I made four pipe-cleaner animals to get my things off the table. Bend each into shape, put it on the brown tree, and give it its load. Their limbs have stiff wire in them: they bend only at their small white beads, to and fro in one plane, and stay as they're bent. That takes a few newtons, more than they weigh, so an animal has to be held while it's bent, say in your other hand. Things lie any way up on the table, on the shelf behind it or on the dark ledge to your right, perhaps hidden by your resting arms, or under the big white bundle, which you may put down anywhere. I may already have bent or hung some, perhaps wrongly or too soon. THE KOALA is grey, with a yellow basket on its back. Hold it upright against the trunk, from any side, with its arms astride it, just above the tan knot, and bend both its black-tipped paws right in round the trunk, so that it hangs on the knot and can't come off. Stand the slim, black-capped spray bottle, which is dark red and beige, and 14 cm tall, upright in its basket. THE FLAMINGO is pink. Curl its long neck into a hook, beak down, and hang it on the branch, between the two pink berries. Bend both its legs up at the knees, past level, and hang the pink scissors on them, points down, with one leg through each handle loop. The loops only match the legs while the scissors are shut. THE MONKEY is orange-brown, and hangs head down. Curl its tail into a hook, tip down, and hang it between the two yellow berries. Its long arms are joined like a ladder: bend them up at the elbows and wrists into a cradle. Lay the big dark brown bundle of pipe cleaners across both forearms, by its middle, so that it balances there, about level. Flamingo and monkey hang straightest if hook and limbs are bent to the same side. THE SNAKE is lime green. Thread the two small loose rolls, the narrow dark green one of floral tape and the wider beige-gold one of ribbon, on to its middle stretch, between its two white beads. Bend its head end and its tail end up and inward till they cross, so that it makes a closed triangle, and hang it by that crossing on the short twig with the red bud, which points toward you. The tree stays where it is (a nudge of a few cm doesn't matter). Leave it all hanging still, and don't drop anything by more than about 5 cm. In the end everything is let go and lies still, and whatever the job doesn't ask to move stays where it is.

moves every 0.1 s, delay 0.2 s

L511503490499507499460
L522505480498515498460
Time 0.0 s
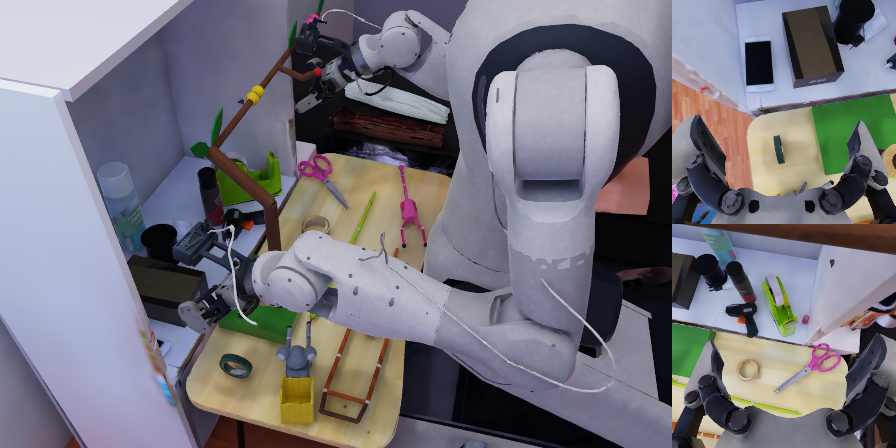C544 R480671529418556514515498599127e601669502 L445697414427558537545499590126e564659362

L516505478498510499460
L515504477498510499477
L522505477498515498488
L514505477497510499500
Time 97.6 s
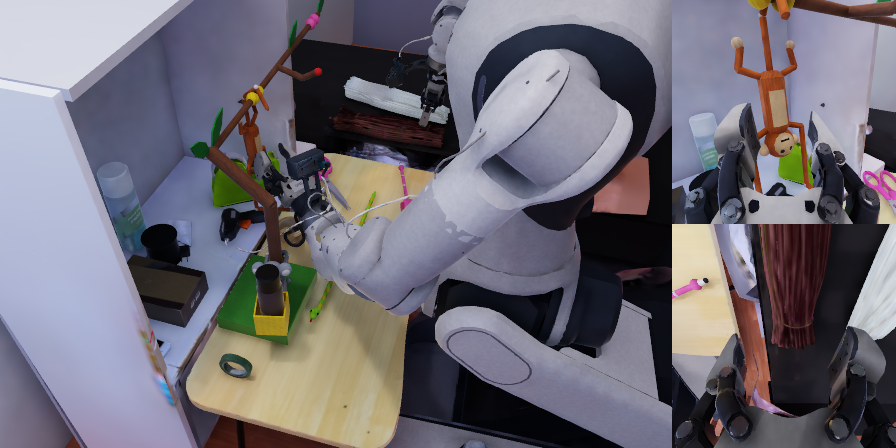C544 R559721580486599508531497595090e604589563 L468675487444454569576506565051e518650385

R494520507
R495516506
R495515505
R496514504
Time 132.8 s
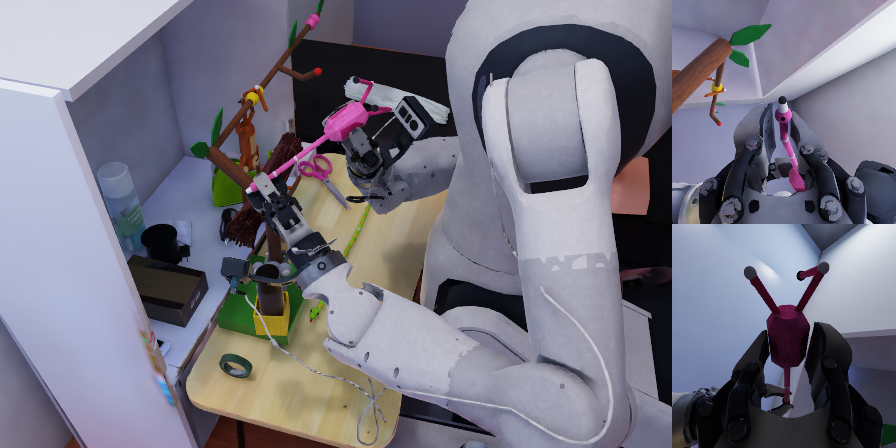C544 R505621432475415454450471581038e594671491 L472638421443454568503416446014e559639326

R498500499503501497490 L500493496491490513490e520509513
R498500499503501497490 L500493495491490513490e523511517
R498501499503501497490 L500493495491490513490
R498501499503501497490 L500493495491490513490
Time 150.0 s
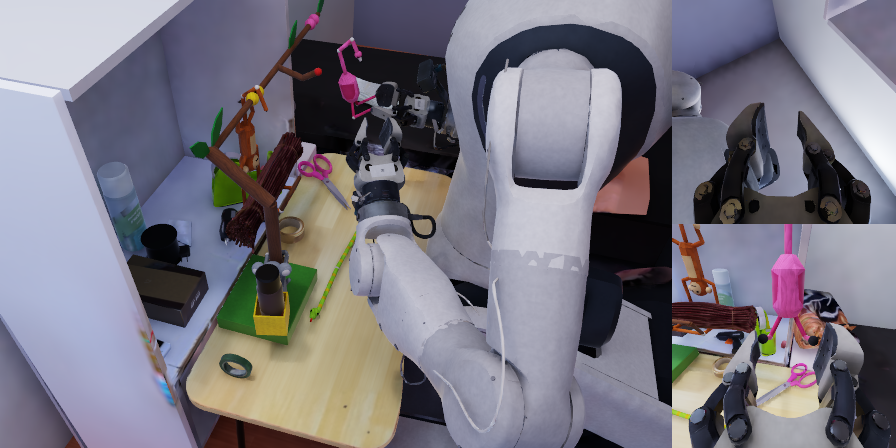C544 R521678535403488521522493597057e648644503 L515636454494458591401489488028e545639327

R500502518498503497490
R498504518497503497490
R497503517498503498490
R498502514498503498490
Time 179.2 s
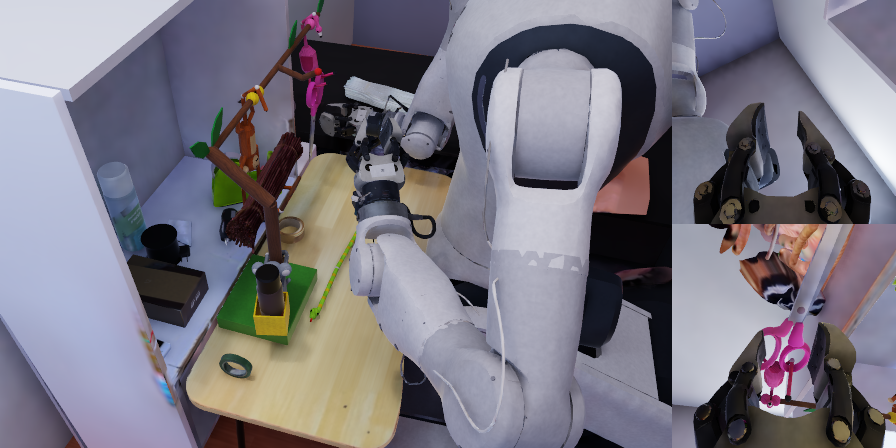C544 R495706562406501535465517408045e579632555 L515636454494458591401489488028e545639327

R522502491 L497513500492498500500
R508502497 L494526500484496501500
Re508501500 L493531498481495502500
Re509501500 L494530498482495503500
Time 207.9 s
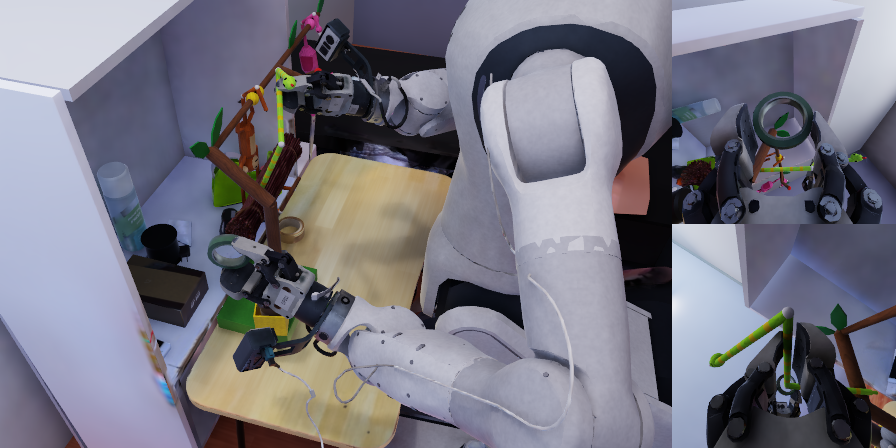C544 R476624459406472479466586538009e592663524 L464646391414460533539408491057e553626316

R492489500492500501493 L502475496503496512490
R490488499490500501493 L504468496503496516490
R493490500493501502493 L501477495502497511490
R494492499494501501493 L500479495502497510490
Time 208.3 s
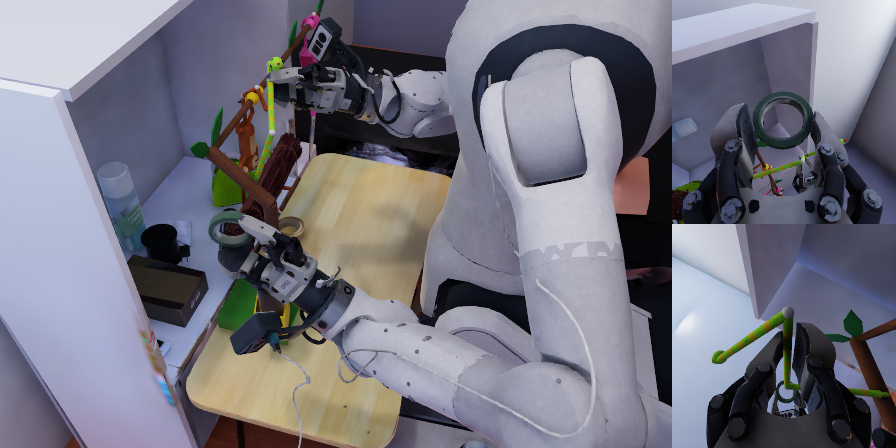C544 R473620458407469483465590527009e589665519 L467635390423443528557418490057e556630318

R493492499494500501493 L502478496502496511490
R493491499494500501493 L501478496502496511490
R495495501497501501493 L499485497502498507490
R496496500497501500493 L499488497502498506490
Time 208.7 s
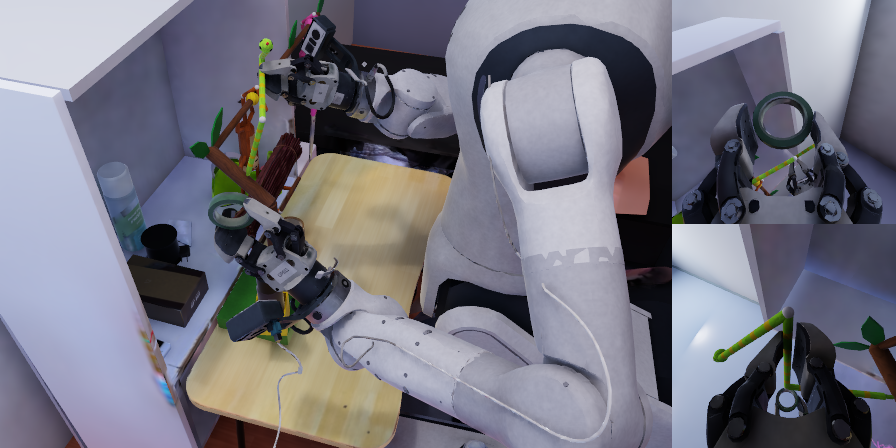C544 R470616458407465486463591518009e586667514 L468626389431431523569428490057e558634321

R496496500497500500493 L500488497501498507490
R496496499497500501493 L500488497501498506490e494503502
R496497500e499502491 L499490497501498505490e494501501
R497497500498500500493 L500492500501499504490
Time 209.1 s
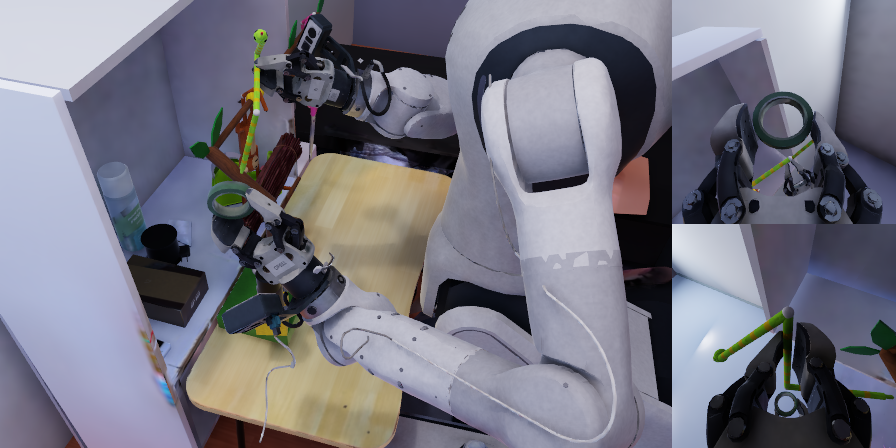C544 R469614457407464488463592515009e584668511 L469621388437425520575435491057e558636323

R497498501497500500493 L500492499501499504490
R497499500 L500492498501498505490
R497499499498501500493 L499492498501498504490
R498499500 L499495498
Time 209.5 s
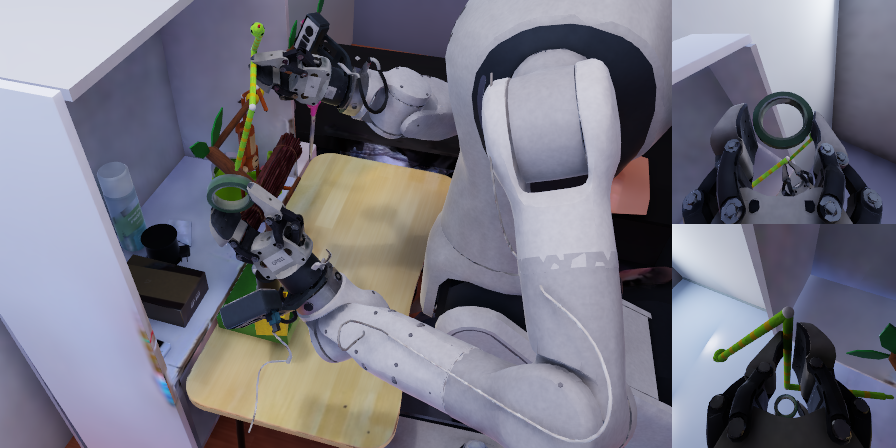C544 R468613457408463489462592512009e584668509 L469619388442421519579440492057e557637324

L499496499
L499497500
L499498500
L499498500
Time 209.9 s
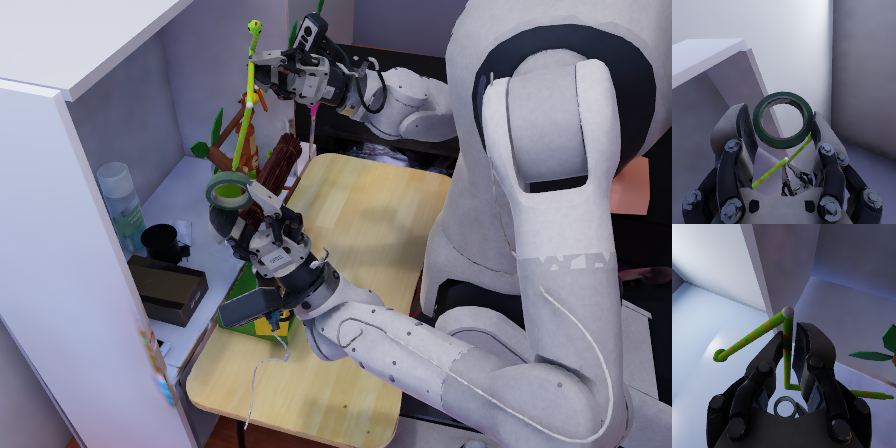C544 R467612457408463491462592511009e583668507 L469617387443420517581441492057e557638325

L499498500
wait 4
R499492501494497499493 L499499510506503499490
R498484503487495498493 L497499520513505497490
R499477505484494499493 L497503527516506496490
R499478504484494499493 L496505527516507496490
R498478505484495498493 L495507525515507495490
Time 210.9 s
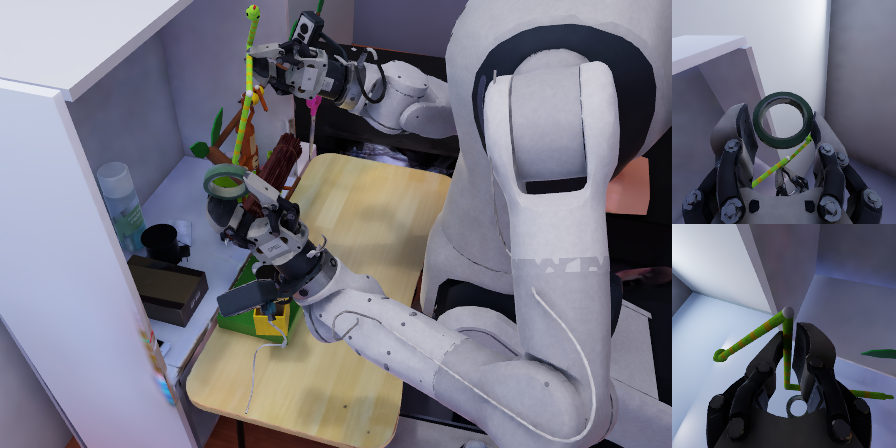C544 R466609457407464490464593498009e582669505 L468617392442419510579441482057e555643330

R498478505485495498493 L496506524515506496490
R499478505485494499493 L497503523515506496490
R498478505484494498493e496500475 L497501522516507495490
R498478505484495498493e495500471 L499494525516507496490
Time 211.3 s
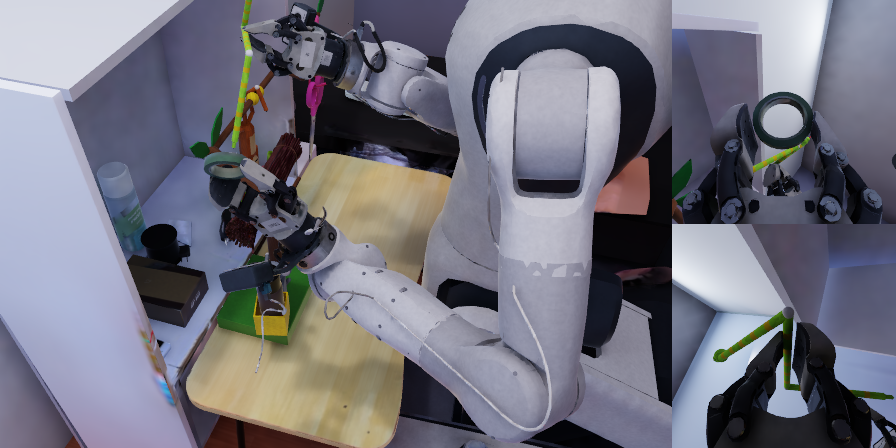C544 R466601459407464490468591475009e580669498 L466618401437422497573443463057e552651341

R499480505485495499493 L501490526514506497490
R499488503491497499493 L502491517509504498490
R499492503494498499493 L502492513506503498490
R500493502494498499493 L502491513505502498490
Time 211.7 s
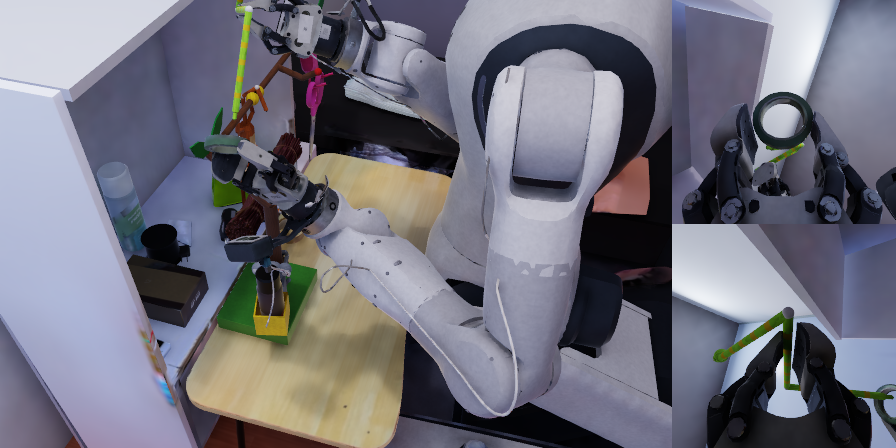C544 R465593460407465490472585454009e578669489 L465616409433427487566448446057e550655350

R500492503495499500493 L503490513505502499490
R500494502496499500493 L502493510504502500490
R500496502497499500493 L501494509503502500490
R500496502498499500493 L501495508502502499490
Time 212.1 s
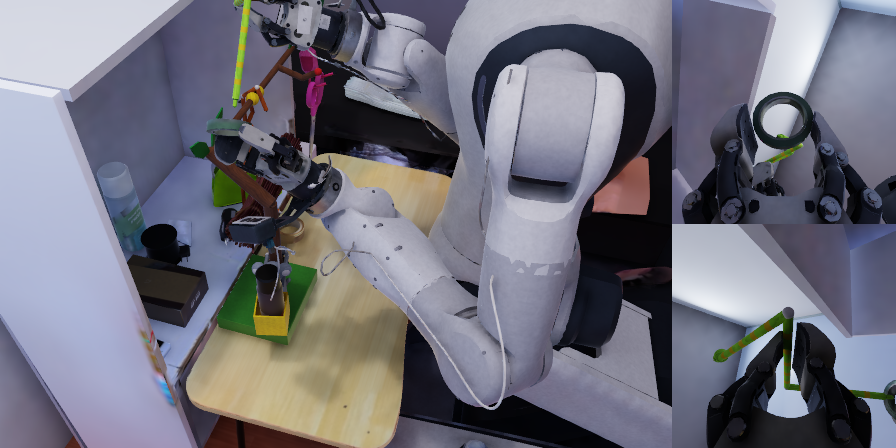C544 R465591460407465491474581448009e577668486 L466613413431430483564451441057e549657355

R500496501498499500493 L501496507502502499490
R500496501497499500493 L502496506502501500490
R500496501497499500493 L502496507503501500490
R500497502 L501497506
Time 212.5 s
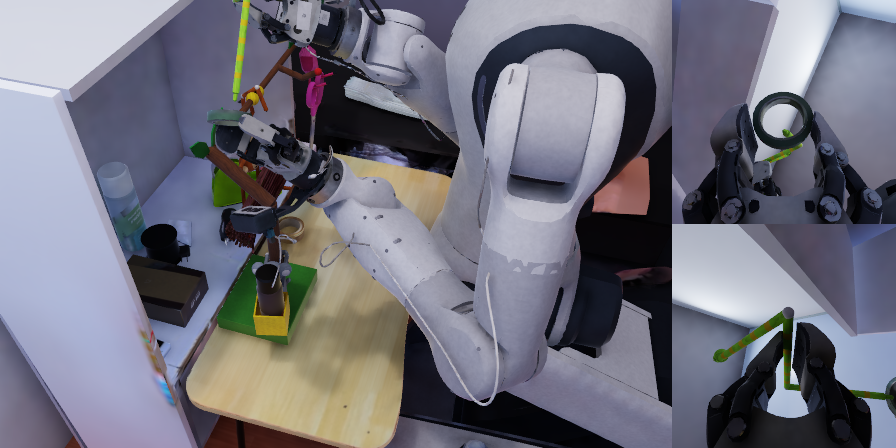C544 R464589460407465491475580445009e576668485 L466611415430431482563452438057e548658357

R500498502 L500499503
hold
hold
hold
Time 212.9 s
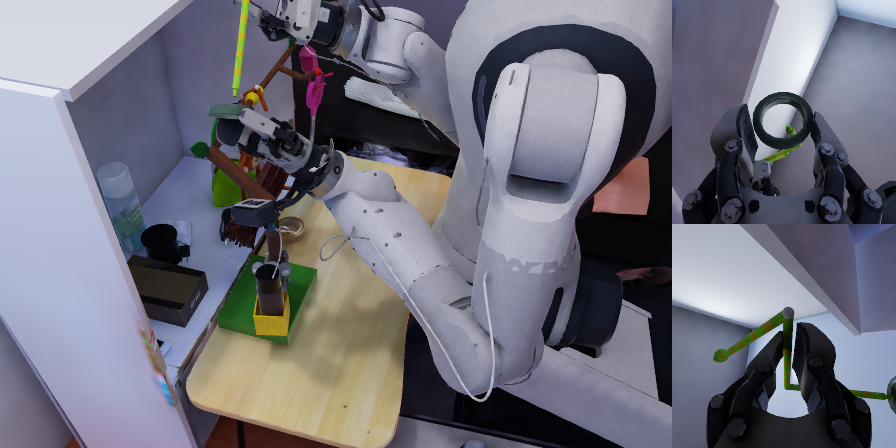C544 R464588460407465491476579443009e576668484 L466610417430431481562454437057e548658359

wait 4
L502492504
L503484508
L505478510
L505478510
L505479509
L505479509
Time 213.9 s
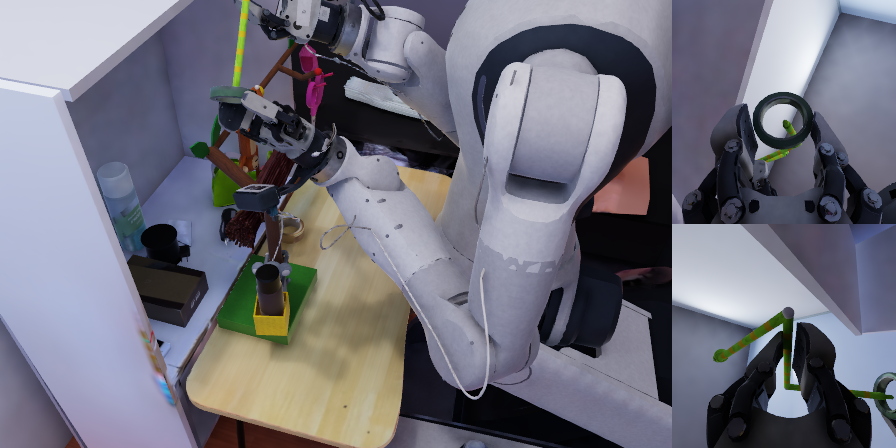C544 R464588461407465491476579443009e576668484 L467604420430431482562453437057e547659361

L506478502
L507478496
R501508498506502500493 L506491486494498500490
R502517497513505501493 L504505480487496500490
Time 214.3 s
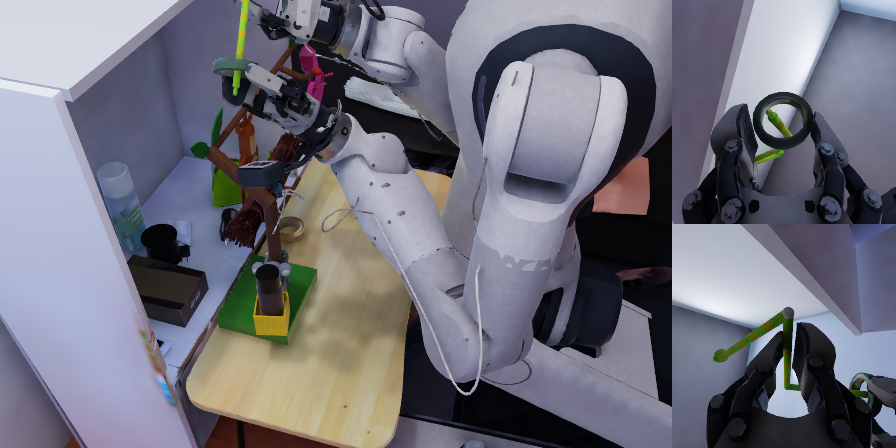C544 R464588461407465491476579443009e576668484 L469596422429432482562453437057e546659363

R502522496516506502493 L503512478485495500490
R501524495516505501493 L503512480485495501490
R501525494516505501493 L503512483484495501490
R501525495516506501493 L502512485484495501490
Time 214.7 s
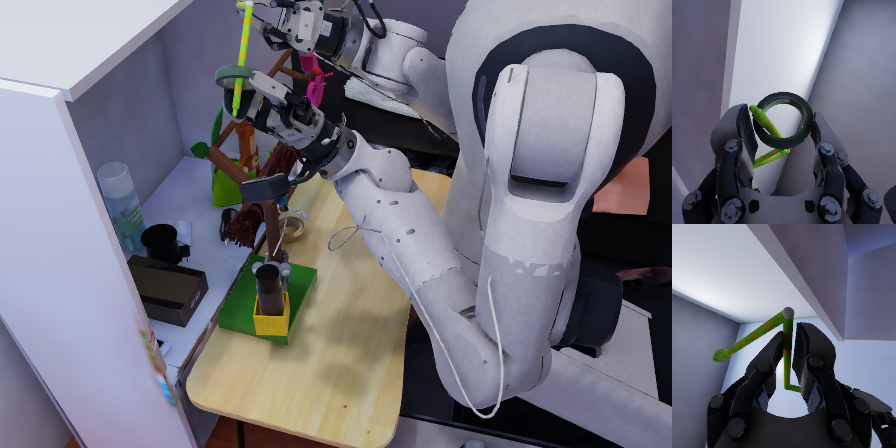C544 R465593460407463491470586459009e578669490 L471597416430429489565444448057e549656352

R501526494516506501493 L502511489484495502490
R501525495516505501493 L502511492484495502490
R501525495516505500493 L502513496484495502490
R501525495516506500493 L501515498484495503490
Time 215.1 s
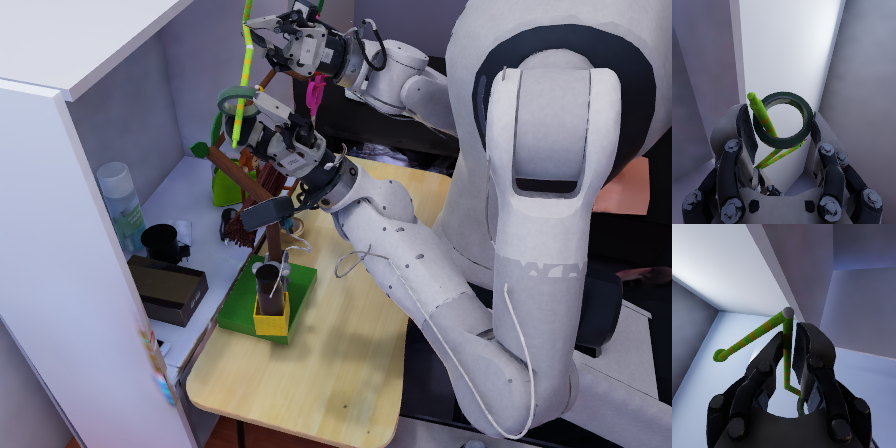C544 R466601459408462491464592481009e581669498 L471602411431427501569435467057e552650340

R502525494516506501493 L501516501484495503490
R502525494516505501493 L500516503484495503490
R500517495510502500493 L499514511491497502490
R499509497503500499493e504501498 L497512517e502513518
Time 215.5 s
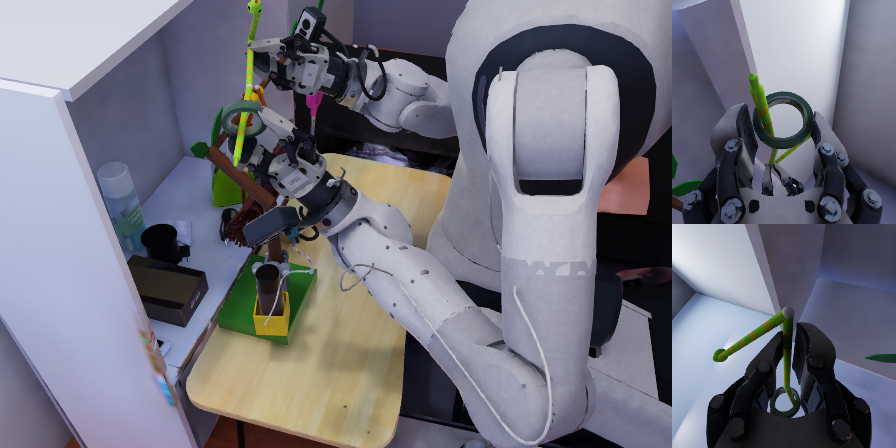C544 R467609458408462491461592505009e583669504 L472609411434426512573433487057e553647336

R500503498e503501495 L497509523
R500502500 L496509523
L498504528
L499500533
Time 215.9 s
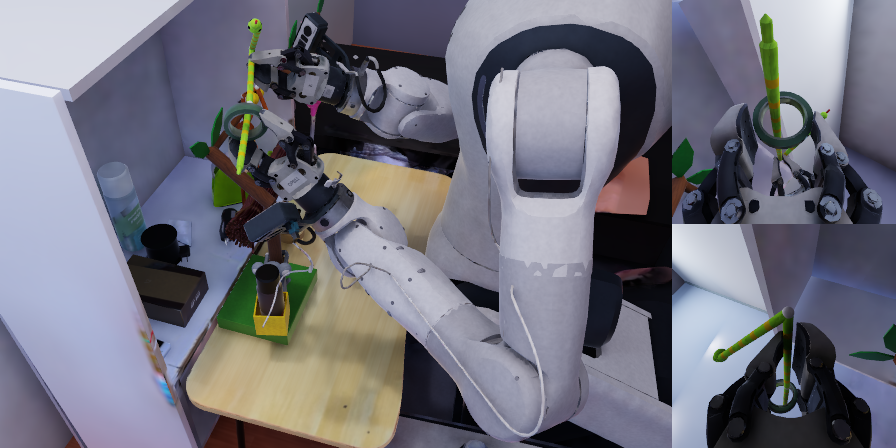C544 R467612457408463490462592510009e585669505 L471613418434426515574433492057e553651341

L500497534
L499497533
L500498520
L499499517e501506517
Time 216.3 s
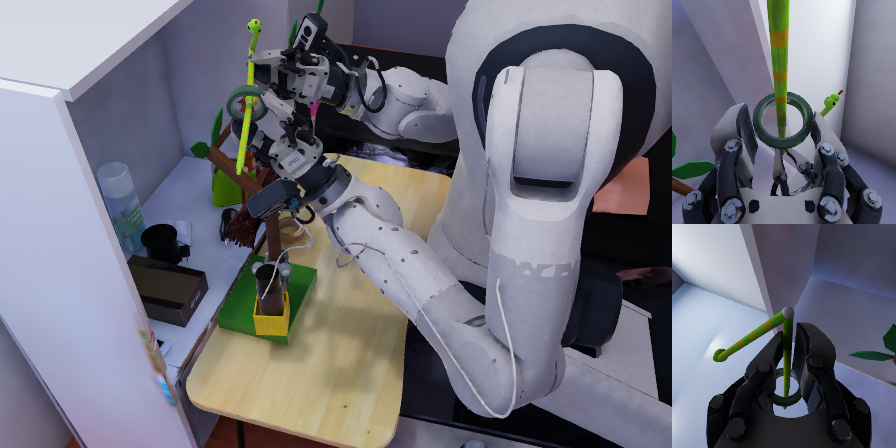C544 R467612457408463490462592510009e585669505 L470613431434426515574433492057e551656351

L499500519
L498499516
L499500514
L499500513
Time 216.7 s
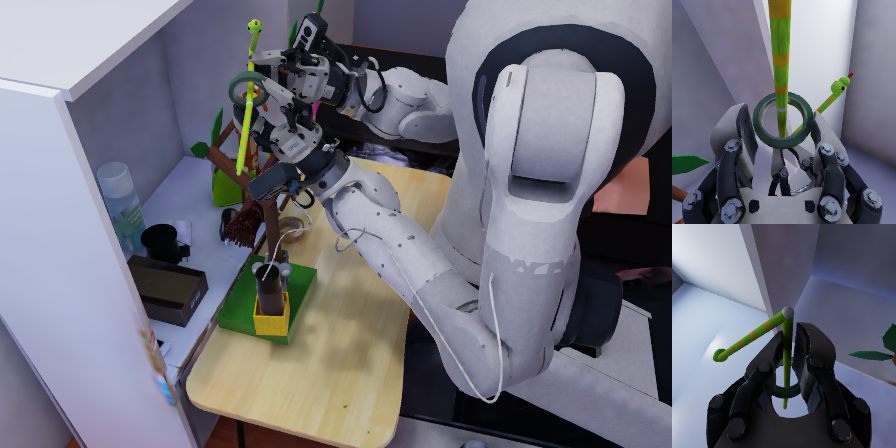C544 R467612457408463490462592510009e585669505 L470613438434426515574433492057e550658359

L500500512
L500500510
L500500509
L500500505
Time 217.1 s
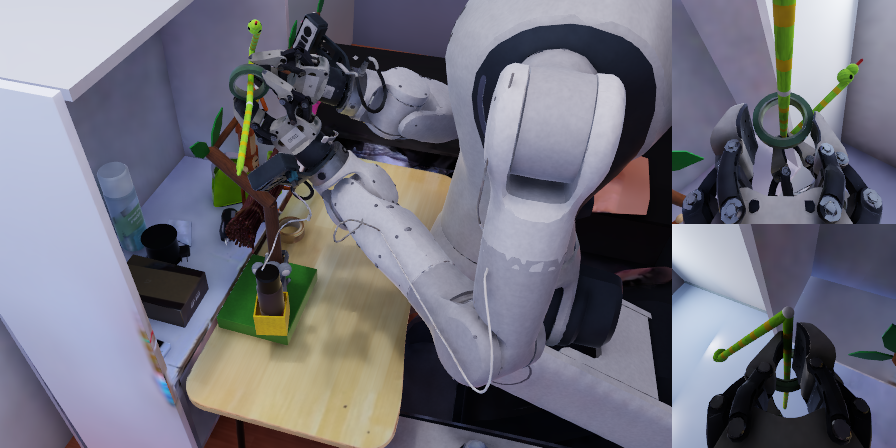C544 R467612457408463490462592510009e585669505 L470613443434426515574433492057e549659363

L500502504
L500505504
L500506505
L500503503
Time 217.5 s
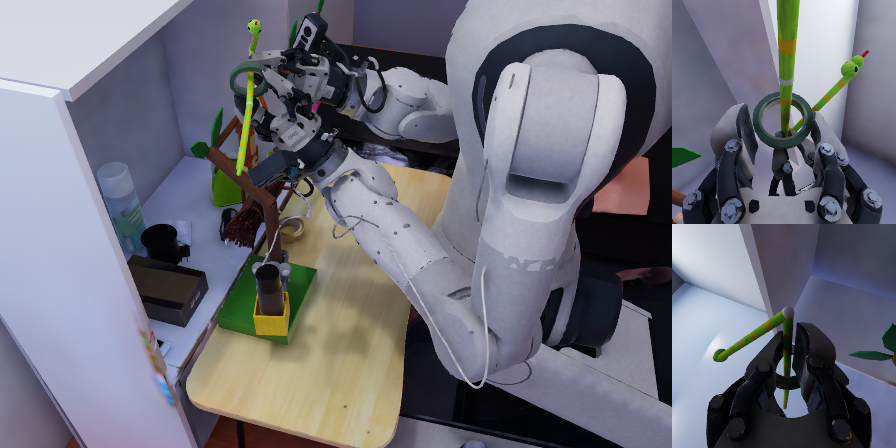C544 R467612457408463490462592510009e585669505 L470613445434426515574433492057e549660365

hold
hold
L500500500500500500518
L500500500500500500518
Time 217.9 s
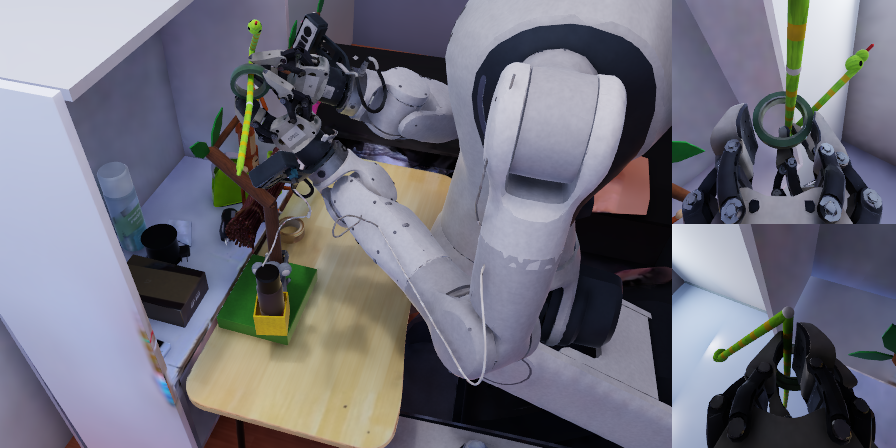C544 R467612457408463490462592510009e585669505 L470614446434426515574433492057e549660366

L500500500500500500516
hold
hold
hold
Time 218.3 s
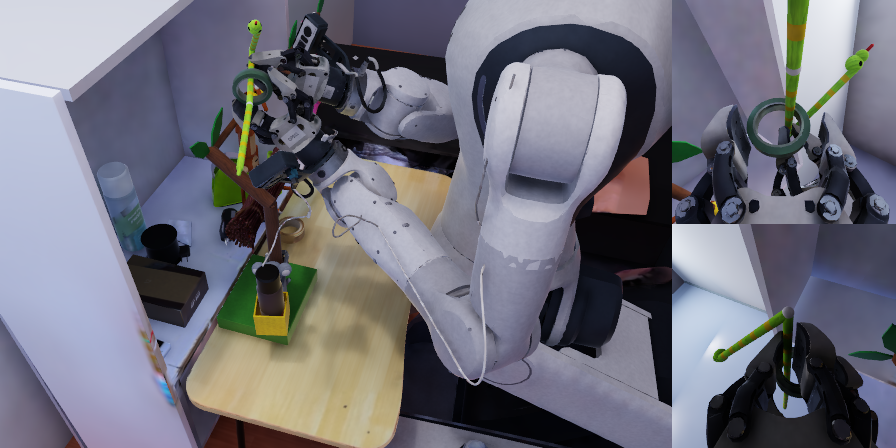C544 R467612457408463490462592510009e585669505 L470614446434426515574433492073e549660366

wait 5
L505506492
L510513484
L513518479
L513518479
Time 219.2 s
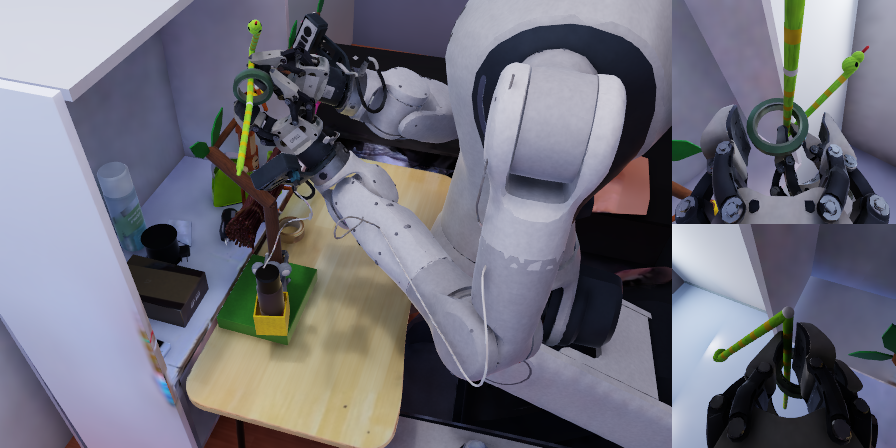C544 R467612457408463490462592510009e585669505 L471615444435426515574433491074e550659364

L513518479
L512518479
L505514488501507496515
L497511496503514492515
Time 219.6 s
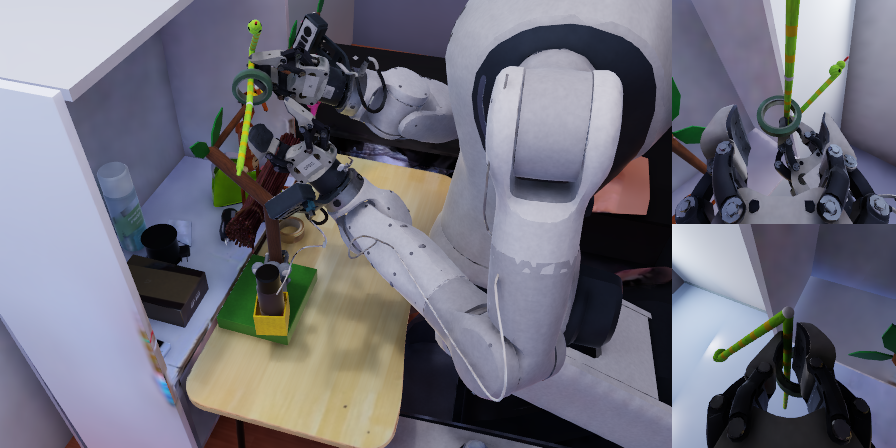C544 R467612457408463490462592510009e585669505 L476622436435426515574433491074e554658356

L497507497505518492510
L498506494506518493500
L499507493505517492500
L500508493504516491500
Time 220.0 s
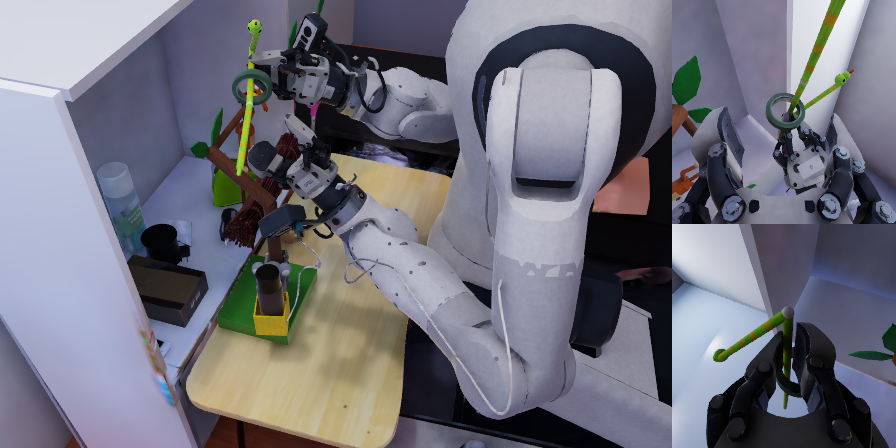C544 R467612457408463490462592510009e585669505 L475627433431432524563427473088e553654348

L501509496503514488500
L501509498502513486500
L503508501503513485500
L503508502502512485500
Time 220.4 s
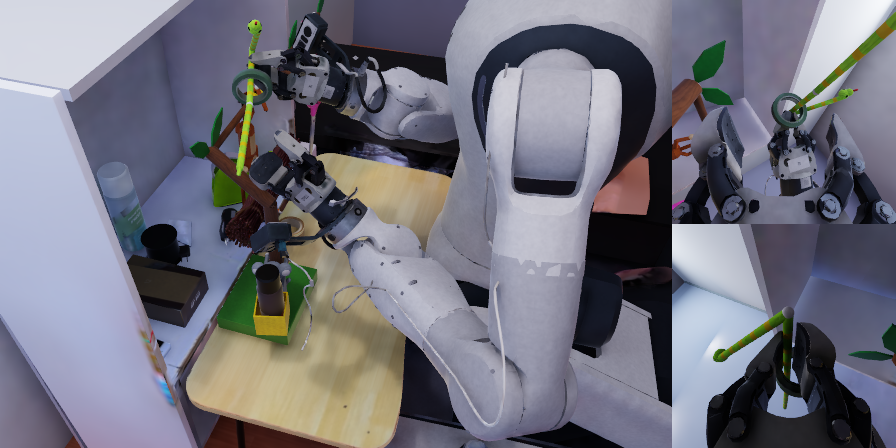C544 R467612457408463490462592510009e585669505 L474631430426442534542420457088e549648337

L503508503502511484500
L503508503501510484500e496483483
L504508505501510484500e498484485
L503509504502509483500
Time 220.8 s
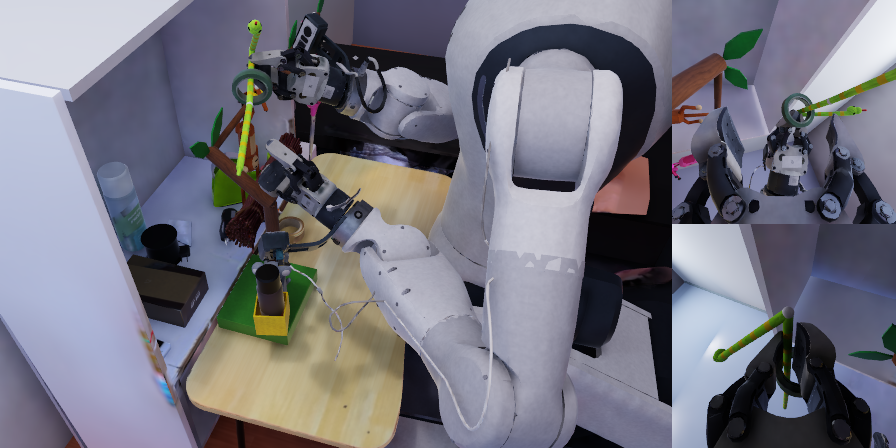C544 R467612457408463490462592510009e585669505 L474635430421459545515415449088e544640329

L503509505502509483500
L504509506501509483500
L505509507501509483500
L505509509502509483500e497487492
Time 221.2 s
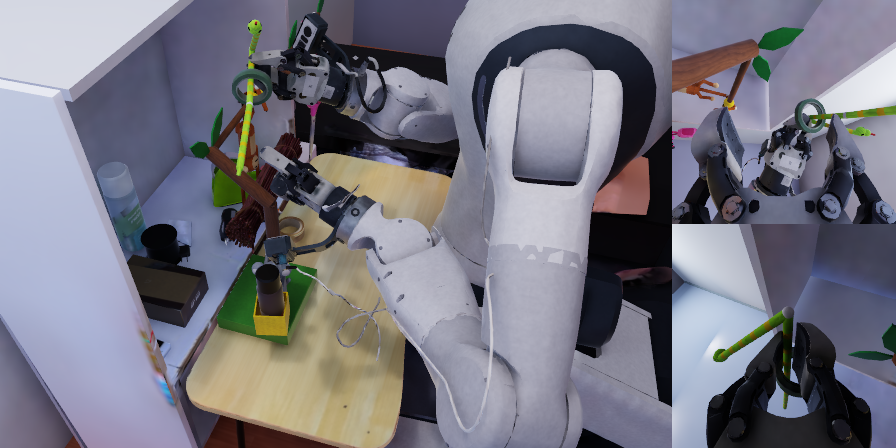C544 R467612457408463490462592510009e585669505 L474640432419479554486417446088e542634323

L506509510502508483500e498490494
L505509508502507483500
L506510511502508483500
L505510513502508483500
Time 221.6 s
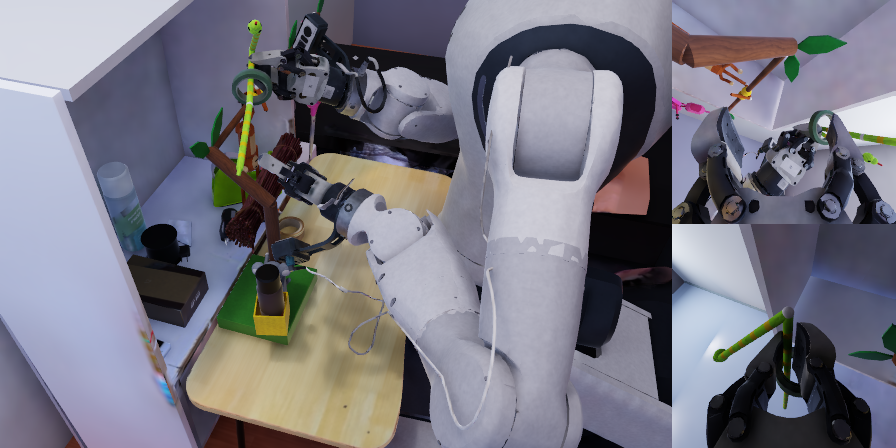C544 R467612457408463490462592510009e585669505 L476645436422499563458426447088e539629320

L507512517503508483500
L508513519503507483500
L510516523503506483500
L511517525502506484500
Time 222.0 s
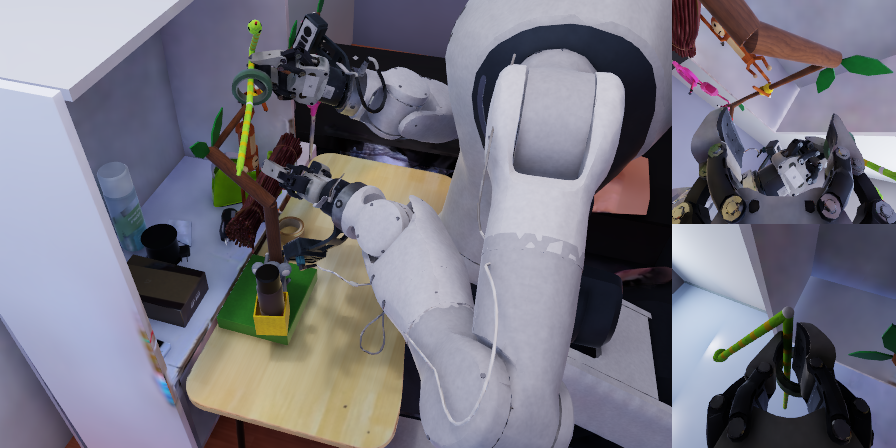C544 R467612457408463490462592510009e585669505 L478652442432516572434443451088e537628320

L508513518501504490500
L508514518501503491500e504518514
L512520523500503488500e505523518
L513522526500503487500
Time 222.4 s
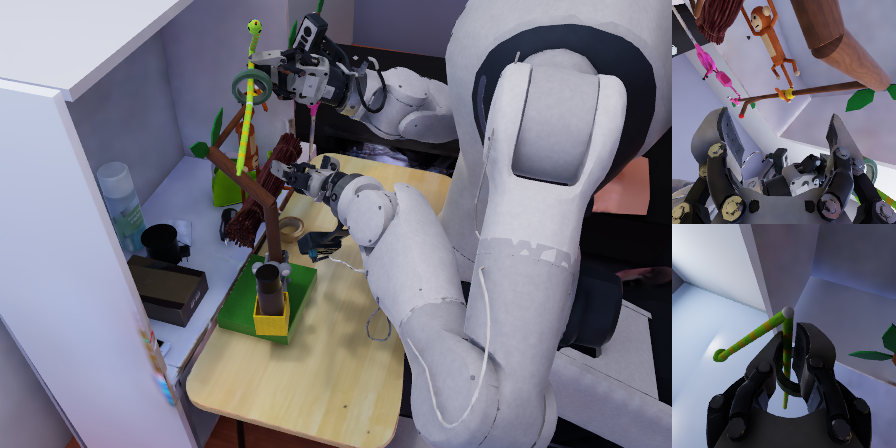C544 R467612457408463490462592510009e585669505 L482658451442526577421458455088e536633325

L508514516500502492500
L507516515500501492500
L510523519498501489500
L513528523498501487500
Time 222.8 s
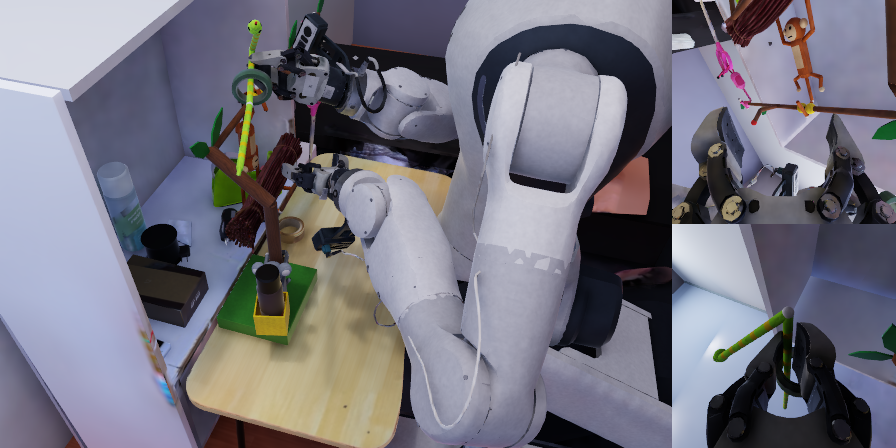C544 R467612457408463490462592510009e585669505 L486665459449534579415470457088e537641332

L508516514499501492500
L506520512498499491500
L505528514496498488500
L506527514496499488500
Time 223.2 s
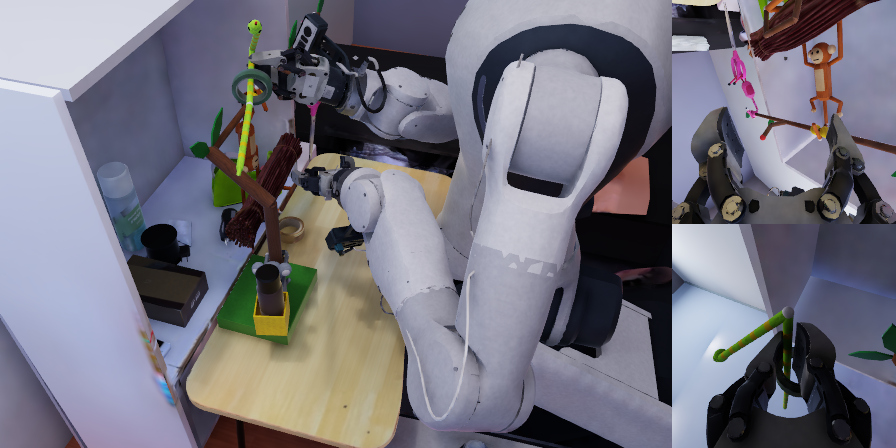C544 R467612457408463490462592510009e585669505 L490674466455543578411482458088e537647339

L503528512496497488500e507514521
L502533512496495487500e509515525
L501530509496496488500
L498531506496495489500
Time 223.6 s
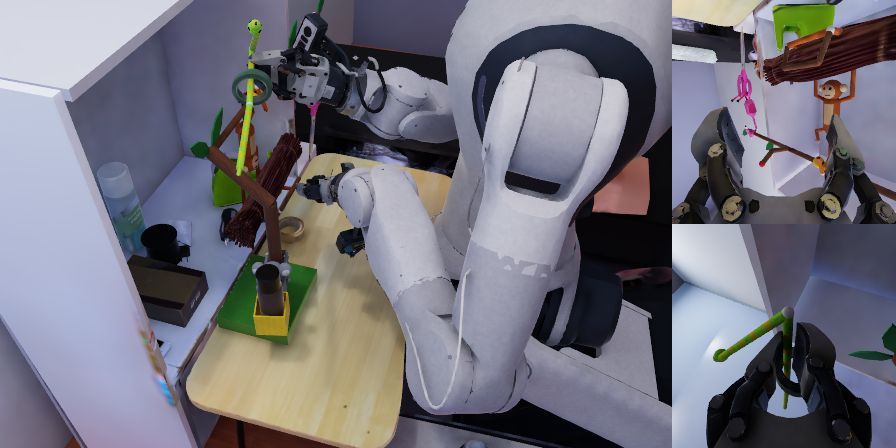C544 R467612457408463490462592510009e585669505 L491685471461554574410496456088e538652347

L495533506496493490500
L495536506496493489500
L494536505496493490500
L491536503496492492500e509508523
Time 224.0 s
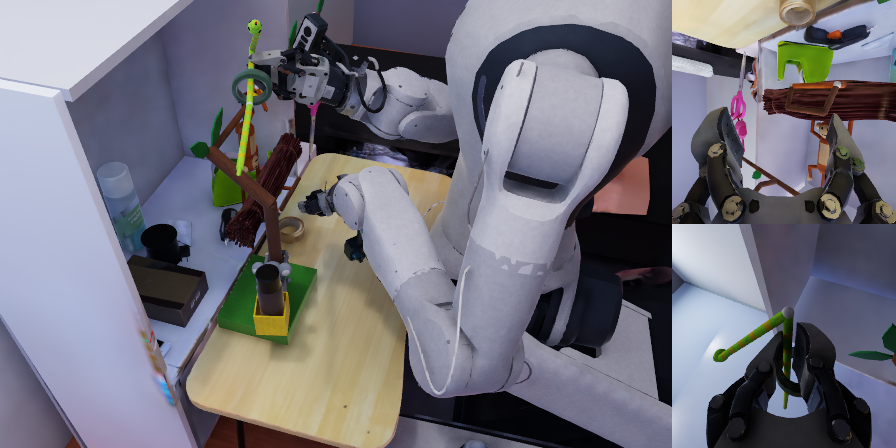C544 R467612457408463490462592510009e585669505 L491699474465564568414508449088e540656356

L493537503496492492500e511508524
L496528501497494494500
L494526506496494495500
L490528513495492496500
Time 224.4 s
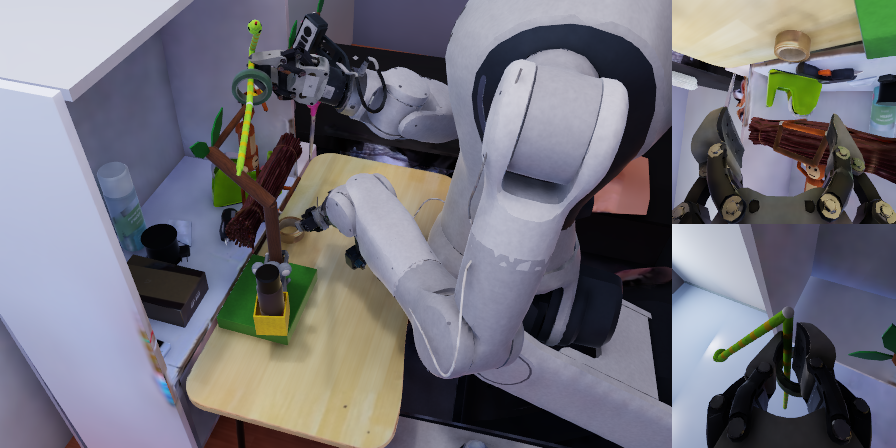C544 R467612457408463490462592510009e585669505 L488712476466571561421514440088e543659365

L488528517494492496500
L492521513495495497500
L492512513495496500500
L491508513495496501500
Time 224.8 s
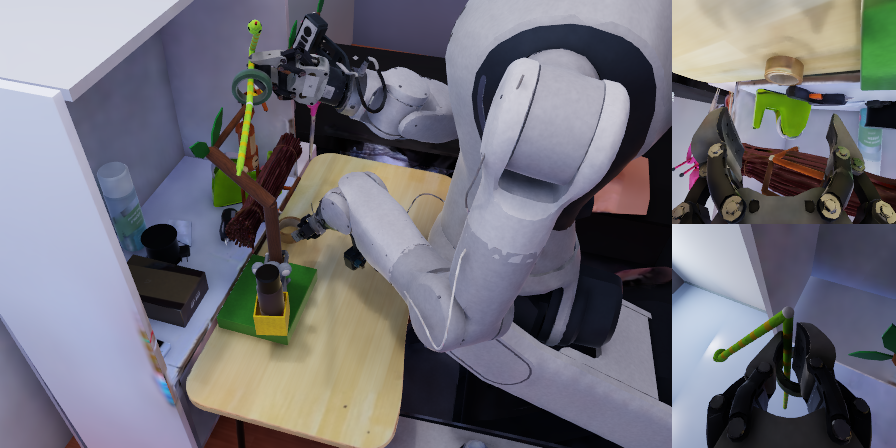C544 R467612457408463490462592510009e585669505 L485722481464577553429514431088e542660376

L493506515496497501500
L494506511496497501500
L496505509496498501500
L497503508497499501500
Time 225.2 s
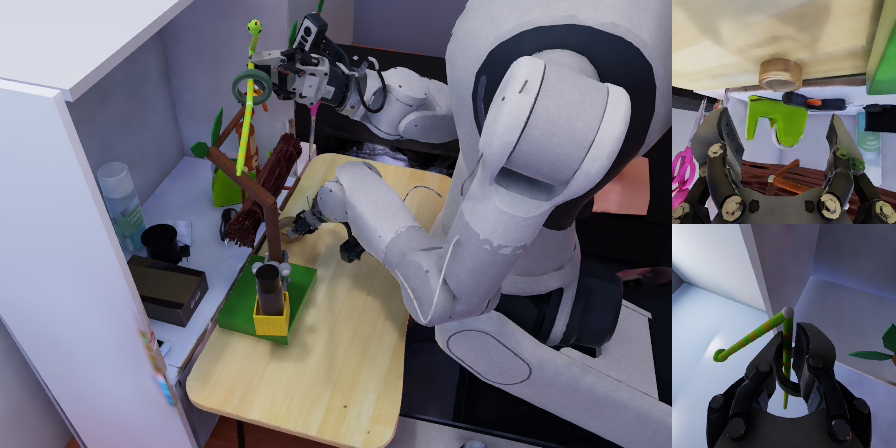C544 R467612457408463490462592510009e585669505 L481726486460579546433509427089e540659385

L497503506498499501500
L497503506498499500500
L496503506498498500500
L496502506498498501500
